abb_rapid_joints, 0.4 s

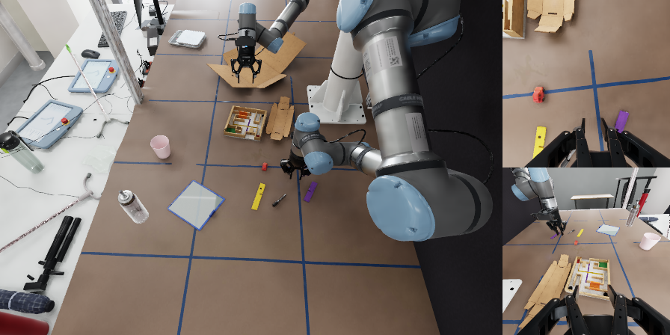R joints 33 -51 82 -31 122 1, 436 42 167, 0 71 -71, 100 0 0, 62. L joints -19 -69 -119 -127 -102 21, 218 469 44, 0 0 -100, -99 13 0, 35. Camera 372 1111 1020, 2 -57 -82, -100 -3 -1
T_ROB_R: MoveAbsJ [33.3,-51.4,82.1,-31.0,122.0,0.5], vmax, fine, tool0;
T_ROB_R: g_MoveTo 61.6;
T_ROB_L: MoveAbsJ [-19.1,-69.3,-118.5,-127.1,-101.6,20.6], vmax, fine, tool0;
T_ROB_L: g_MoveTo 35.1;

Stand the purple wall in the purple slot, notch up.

T_ROB_R: g_MoveTo 62.1;
T_ROB_L: MoveAbsJ [-13.8,-55.6,-117.1,-143.2,-97.8,35.7], vmax, fine, tool0;
T_ROB_L: g_MoveTo 34.9;
